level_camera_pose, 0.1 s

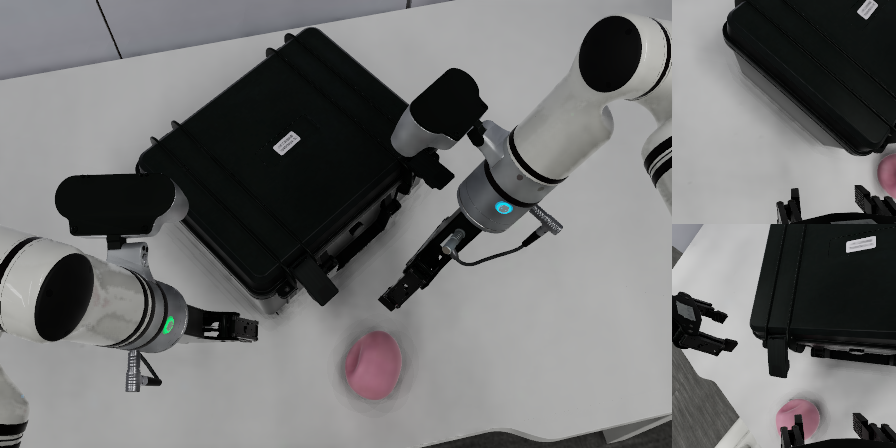R 72 712 264, -43 89 -18, 51 40 76, 57. L -122 713 207, 18 97 19, 98 -17 -4, 61. Camera 824, 0 91 41, 100 0 0
R518678316457589482551540576057 L469678302518597519598483496061

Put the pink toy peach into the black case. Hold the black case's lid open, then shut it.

R520677316458590488553536577048 L473679301517596520598484494061
